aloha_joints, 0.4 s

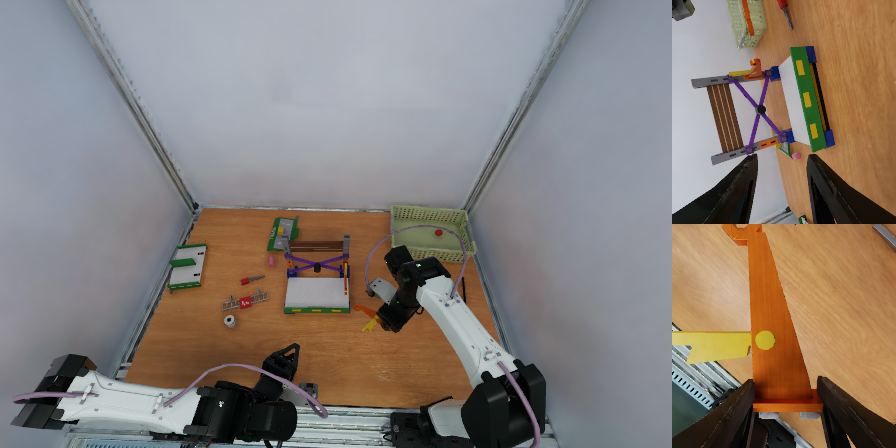R joints 19 84 72 -79 -9 -27, 222 -200 157, -6 15 -99, 71 -69 -15, 41. L joints -93 67 40 -29 -58 43, 131 43 179, 83 -35 -44, -38 23 -89, 35. Camera -51 -64 895, 63 2 -77, 3 -100 0
[-1.620, 1.162, 0.702, -0.509, -1.005, 0.748, 0.37, 0.337, 1.459, 1.263, -1.374, -0.156, -0.463, 0.44]

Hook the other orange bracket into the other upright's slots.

[-1.574, 1.172, 0.665, -0.375, -1.035, 0.854, 0.37, 0.519, 1.707, 1.464, -1.388, -0.438, -0.981, 0.00]
